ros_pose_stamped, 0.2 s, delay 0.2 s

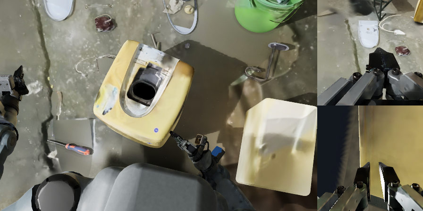R 253 0 281, 39 80 46, 21 41 -89, 13. L 337 568 433, 88 24 -42, 26 -97 0, 0. Camera 104 17 1443, 20 5 -98, 23 -97 0
right_pose: {position: {x: 0.2528, y: 0.0000, z: 0.2809}, orientation: {x: -0.507, y: 0.116, z: -0.195, w: 0.832}}
right_gripper: {position: 0.0134}
left_pose: {position: {x: 0.3367, y: 0.5684, z: 0.4334}, orientation: {x: -0.834, y: -0.112, z: -0.535, w: 0.070}}
left_gripper: {position: 0.0000}

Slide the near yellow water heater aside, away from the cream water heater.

right_pose: {position: {x: 0.2481, y: 0.0194, z: 0.2887}, orientation: {x: -0.500, y: 0.107, z: -0.184, w: 0.839}}
right_gripper: {position: 0.0150}
left_pose: {position: {x: 0.3367, y: 0.5682, z: 0.4334}, orientation: {x: -0.835, y: -0.112, z: -0.534, w: 0.070}}
